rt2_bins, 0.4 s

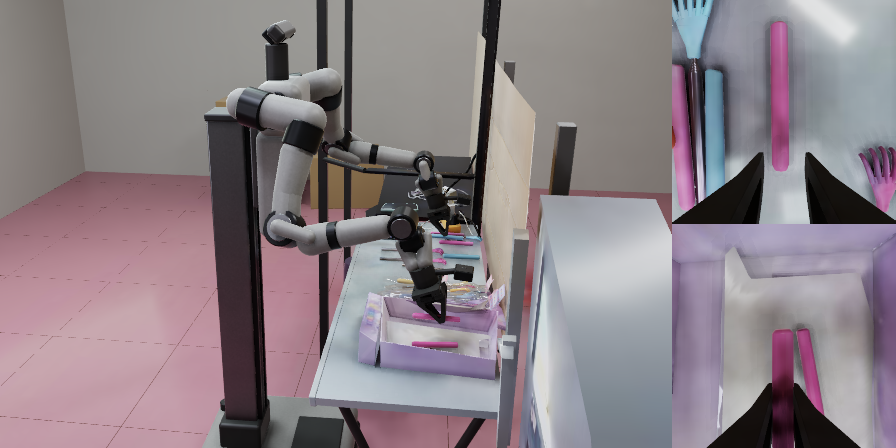R 464 -349 91, 39 -3 -92, -13 -99 -2, 12. L 504 336 46, 32 -3 -95, -8 -100 0, 25. Base. Camera 372 -1763 828, -10 93 -34, 99 11 0

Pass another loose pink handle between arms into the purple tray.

0 131 130 112 128 130 128 235 128 130 116 129 130 129 181 128 128 128
